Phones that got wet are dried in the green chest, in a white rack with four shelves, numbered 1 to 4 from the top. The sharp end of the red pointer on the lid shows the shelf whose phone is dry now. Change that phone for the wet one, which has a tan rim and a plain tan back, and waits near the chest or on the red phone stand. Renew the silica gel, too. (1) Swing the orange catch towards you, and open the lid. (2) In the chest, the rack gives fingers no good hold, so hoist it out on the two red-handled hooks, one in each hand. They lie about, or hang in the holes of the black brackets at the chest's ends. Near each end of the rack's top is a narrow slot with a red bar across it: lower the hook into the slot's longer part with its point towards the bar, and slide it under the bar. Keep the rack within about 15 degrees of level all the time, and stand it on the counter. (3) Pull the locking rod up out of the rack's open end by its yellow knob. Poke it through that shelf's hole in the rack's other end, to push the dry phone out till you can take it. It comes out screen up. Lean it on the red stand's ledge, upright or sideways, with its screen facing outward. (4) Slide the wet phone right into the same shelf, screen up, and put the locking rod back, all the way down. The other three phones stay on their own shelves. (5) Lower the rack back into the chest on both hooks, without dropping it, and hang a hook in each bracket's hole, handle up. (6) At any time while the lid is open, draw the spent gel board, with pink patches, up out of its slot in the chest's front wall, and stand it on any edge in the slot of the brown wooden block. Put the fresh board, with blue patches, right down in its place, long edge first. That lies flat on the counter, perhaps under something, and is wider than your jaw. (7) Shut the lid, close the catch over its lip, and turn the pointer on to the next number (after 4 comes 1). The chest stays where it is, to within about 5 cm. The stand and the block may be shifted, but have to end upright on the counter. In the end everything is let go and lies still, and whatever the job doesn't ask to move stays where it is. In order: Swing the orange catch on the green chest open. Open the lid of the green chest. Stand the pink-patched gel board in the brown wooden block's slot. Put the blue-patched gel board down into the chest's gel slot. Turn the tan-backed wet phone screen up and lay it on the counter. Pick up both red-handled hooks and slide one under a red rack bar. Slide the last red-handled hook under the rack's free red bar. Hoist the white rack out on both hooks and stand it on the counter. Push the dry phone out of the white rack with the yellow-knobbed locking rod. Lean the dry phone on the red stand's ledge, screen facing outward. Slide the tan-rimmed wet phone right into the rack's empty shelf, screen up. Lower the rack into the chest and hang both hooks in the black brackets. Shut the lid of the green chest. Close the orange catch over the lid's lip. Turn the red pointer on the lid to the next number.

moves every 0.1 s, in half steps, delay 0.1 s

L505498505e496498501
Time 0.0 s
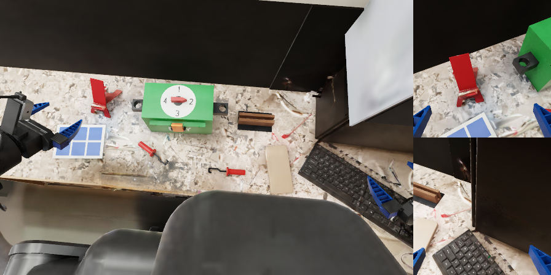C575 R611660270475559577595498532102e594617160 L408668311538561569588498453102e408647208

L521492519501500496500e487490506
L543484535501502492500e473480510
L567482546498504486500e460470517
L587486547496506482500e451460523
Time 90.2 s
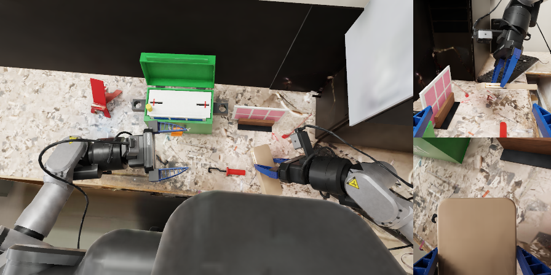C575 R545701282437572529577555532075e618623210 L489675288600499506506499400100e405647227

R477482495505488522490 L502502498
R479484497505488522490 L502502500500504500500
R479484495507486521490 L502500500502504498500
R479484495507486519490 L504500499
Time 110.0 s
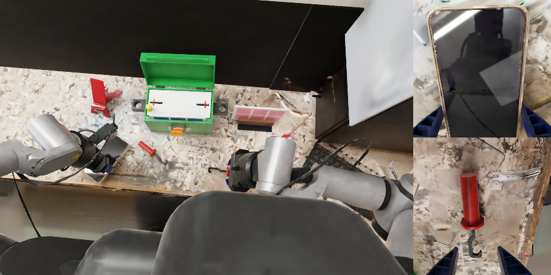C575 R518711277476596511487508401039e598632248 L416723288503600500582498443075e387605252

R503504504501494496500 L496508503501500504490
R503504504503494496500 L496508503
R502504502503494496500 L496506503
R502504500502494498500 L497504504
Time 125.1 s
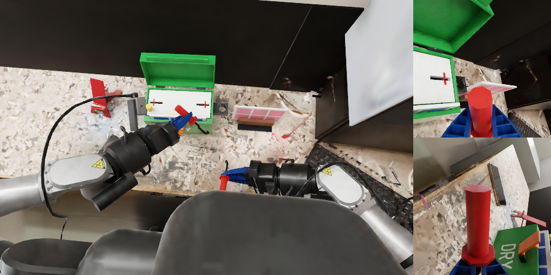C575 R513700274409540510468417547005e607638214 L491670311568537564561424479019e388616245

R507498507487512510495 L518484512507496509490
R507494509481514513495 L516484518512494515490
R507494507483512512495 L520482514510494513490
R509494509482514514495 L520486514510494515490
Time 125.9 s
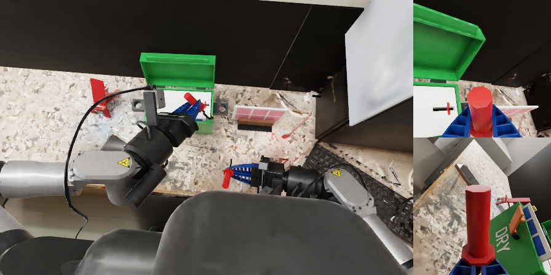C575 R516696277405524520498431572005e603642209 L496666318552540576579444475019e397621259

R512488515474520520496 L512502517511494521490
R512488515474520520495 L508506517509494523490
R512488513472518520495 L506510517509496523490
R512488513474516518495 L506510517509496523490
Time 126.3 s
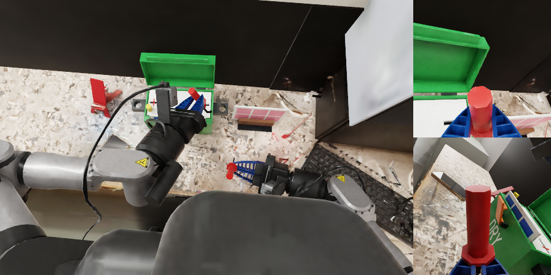C575 R519694280406515530518447583005e601643206 L497666322541542581588460476019e404625264

R512488513476514515495 L504510516507496521490
R509490511483512510495 L505506509504498514490
R507490509485510508495 L503506510504498512490
R507490509483510510495 L501510508504498514490
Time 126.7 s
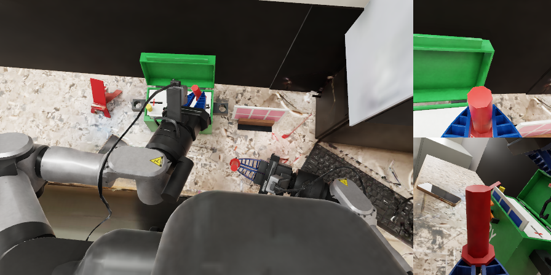C575 R520691282408511537531463588005e601643204 L498668325533543584593473476019e410628268

R507490509485508510495 L503508508504498512490
R505492507489508508495 L501506506503498510490
R505492507489506506495 L501506506503498510490
R507492507489506506495 L501506506503498510490
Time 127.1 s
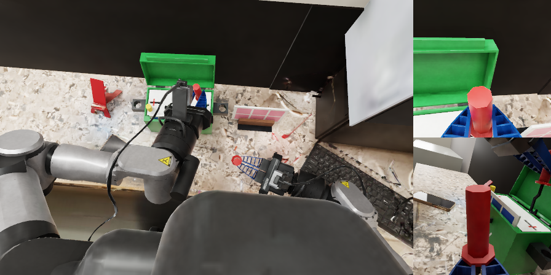C575 R522690284409509541538474589005e601643203 L498670327528543586596482478019e414629270

R505492507491506505495 L503504506503500508490
R504494503491506505495 L503502506503500506490
R504494503493504505495 L501502506503498506490
R505494505493504505495 L501504504503498508490
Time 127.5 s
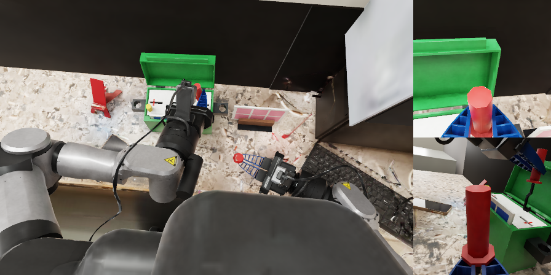C575 R522688285411508544543483589005e601642202 L498671328525543587597487478019e416630271

R503496506494504503495 L502502502
R503496506494504503495 L503502504501500504490
R504494503492504503495 L501502504501500506490
R504494503492504503495 L501504504501498506490
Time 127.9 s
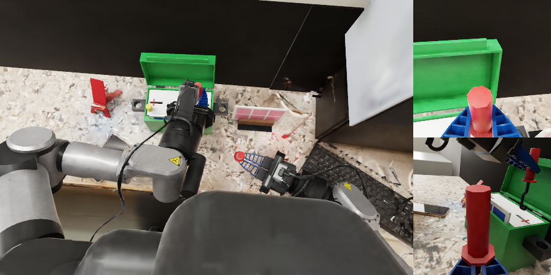C575 R523687286412508546546488588005e602642201 L498671329523543587597492479019e418631272

R504494503493504505495 L503504504503498506490e510510497
R503496506493504505495 L503504504503500506490
R503496506493504505495 L500506502501500506490
R503494506493504505495 L499506504501498506490
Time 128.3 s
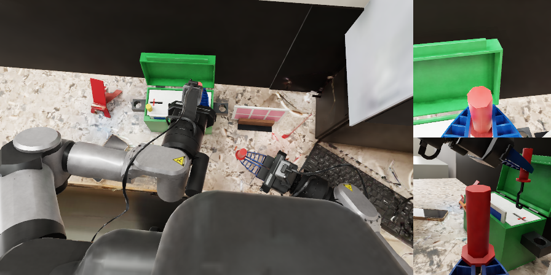C575 R524686287413507549548495587005e602641200 L498672330520542588598496479019e420632272

R504496503494504503495 L501504504501498506490
hold
hold
hold
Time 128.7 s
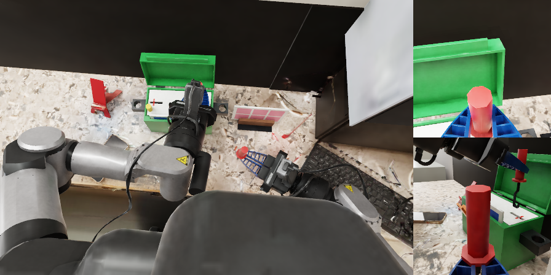C575 R524686288414507550550498586005e603641200 L498673330518542589598499480019e422632272

hold
L502504498
L502506498
L500508498
L500510498
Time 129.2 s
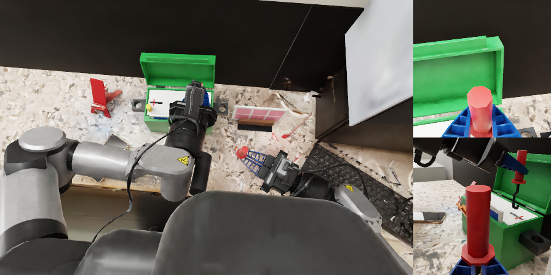C575 R524686288414507550550498586005e603641200 L498673330518543589598500480019e422633272

L502512498
L502510498
L500510498
L500510498
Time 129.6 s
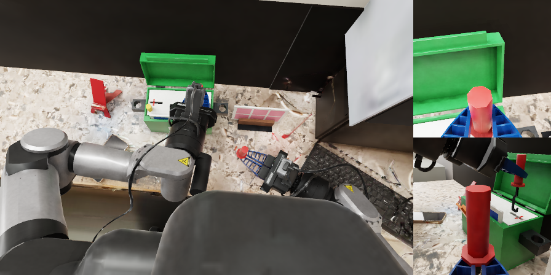C575 R524686288414507550550498586005e603641200 L498675330518543589598500480019e422633272

L500508498
L502508498
L502508498
L502508498
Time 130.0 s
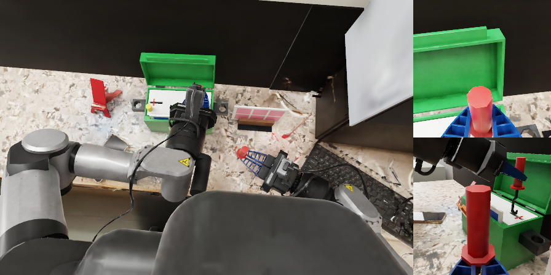C575 R524686288414507550550498586005e603641200 L498677330518543589598500481019e422634272

L500508498
L500510498
L499510496
L501510496
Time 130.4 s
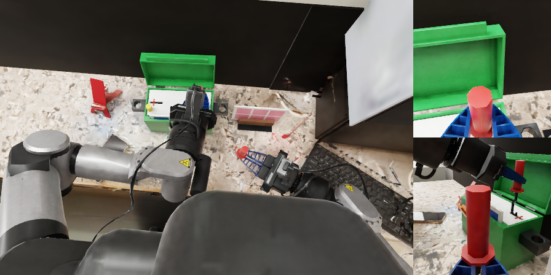C575 R524686288414507550550498586005e603641200 L498678330518542589598500481019e422634271

L499510496
L500512498
L498512498
L498512498
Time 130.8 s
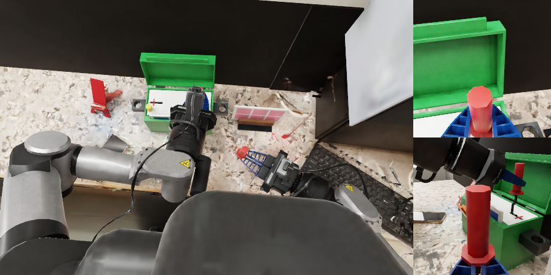C575 R524686288414507550550498586005e603641200 L498679330518542589598500481019e423635271

L498512500
L498510500
L500506500
L500506498
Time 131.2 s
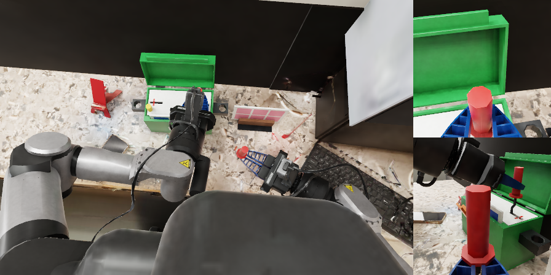C575 R524686288414507550550498586005e603641200 L497681330518543589598500481019e422635270

L500508498
L500508500
L500506500
hold
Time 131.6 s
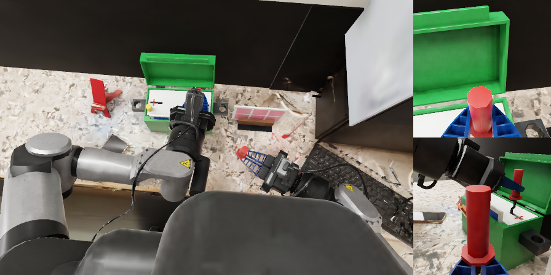C575 R524686288414507550550498586005e603641200 L497682330518543589598500481019e422635270

hold
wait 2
L500500498500502500515
L500500498500502500515
L498500500500500500512
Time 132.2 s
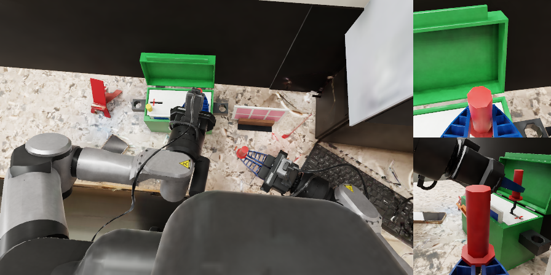C575 R524686288414507550550498586005e603641200 L497682330518543589598500480025e422636270

hold
hold
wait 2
R494500501500496500495 L497496490
R486500502500492500495 L495490478500504500500
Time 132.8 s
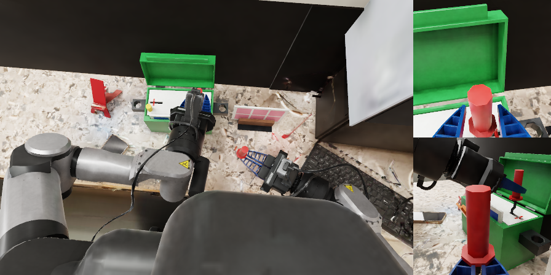C575 R524686288414507550550498587005e603641200 L497682330518542589598500480032e422635270

R482500502500490500495 L496488472
R482500502500490500495 L494488472500504500500
R484500502500490500495 L496488472500504498500
R484500502500492500495 L494488472500504498500
